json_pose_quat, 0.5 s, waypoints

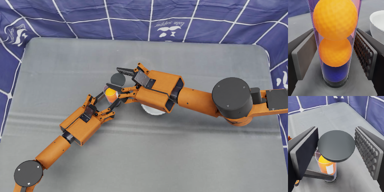R 511 160 203, 43 76 -50, 87 -49 0, 44. L 507 187 74, 75 -56 -34, -60 -80 0, 41. Camera 285 90 723, 32 -1 -95, -1 -100 1
{"right": {"position": [0.511, 0.160, 0.203], "rotation": [0.253, -0.747, -0.437, -0.433], "gripper": 0.044}, "left": {"position": [0.507, 0.187, 0.074], "rotation": [0.181, 0.777, -0.258, 0.545], "gripper": 0.041}}

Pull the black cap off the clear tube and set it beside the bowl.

{"right": {"position": [0.517, 0.151, 0.205], "rotation": [0.251, -0.748, -0.433, -0.435], "gripper": 0.038}, "left": {"position": [0.507, 0.190, 0.074], "rotation": [0.179, 0.778, -0.257, 0.545], "gripper": 0.022}}
